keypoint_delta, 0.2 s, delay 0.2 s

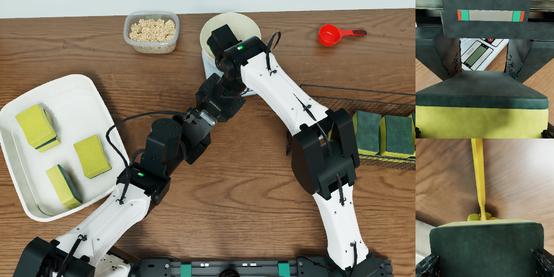R -31 806 365, -45 88 -13, 73 28 -62, 50. L -54 770 321, 40 52 75, 74 30 -60, 50. Camera 915, -4 94 34, 100 4 0

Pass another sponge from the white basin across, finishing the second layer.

R500499499503501499496499505 L500500500524510480475490520
